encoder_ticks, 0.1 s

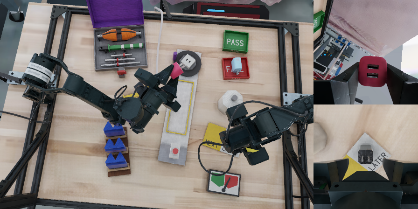R joints 26 86 54 -58 0 1, -106 -246 71, 0 0 -100, -90 -43 0, 62. L joints -15 117 59 73 -73 -111, 49 -3 220, 85 -51 8, 25 53 81, 32. Camera -258 27 964, 26 2 -97, 8 -100 0
2348,3022,2662,1383,2051,2063,62,1881,3374,2715,2881,1215,788,32

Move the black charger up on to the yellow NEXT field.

2348,3024,2656,1392,2051,2063,51,1881,3374,2715,2881,1215,788,22
